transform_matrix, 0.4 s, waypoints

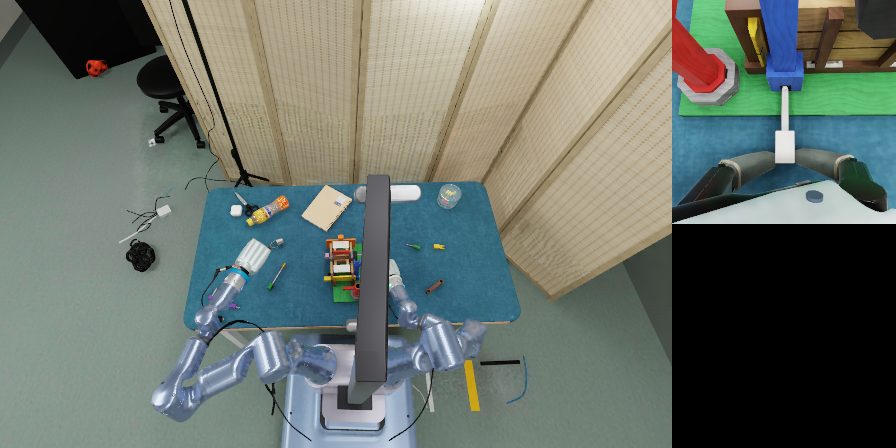R 379 -100 24, -5 49 -87, 100 3 -4, 14, tips -6 78 131, -4 116 138, -12 86 85, -30 86 81, -49 91 78. L 351 317 270, 33 5 -94, 82 -51 26, 23, tips -8 71 134, -6 119 141, 5 86 85, 23 87 81, 41 93 78. Camera -154 43 1403, 49 1 -87, -1 -100 -1
right matrix: -0.006 0.999 -0.052 0.379 0.873 0.031 0.487 -0.100 0.488 -0.043 -0.872 0.024; gripper: 0.014; thumb: -0.006 0.078 0.131; index: -0.004 0.116 0.138; middle: -0.012 0.086 0.085; ring: -0.030 0.086 0.081; little: -0.049 0.091 0.078
left matrix: 0.468 0.822 0.325 0.351 0.860 -0.509 0.048 0.317 0.205 0.257 -0.944 0.270; gripper: 0.023; thumb: -0.008 0.071 0.134; index: -0.006 0.119 0.141; middle: 0.005 0.086 0.085; ring: 0.023 0.087 0.081; little: 0.041 0.093 0.078

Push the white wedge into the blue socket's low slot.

right matrix: -0.009 0.999 -0.052 0.380 0.873 0.033 0.486 -0.089 0.488 -0.042 -0.872 0.024; gripper: 0.000
left matrix: 0.468 0.822 0.325 0.351 0.860 -0.508 0.047 0.317 0.203 0.258 -0.945 0.270; gripper: 0.027; thumb: -0.008 0.072 0.134; index: -0.006 0.118 0.141
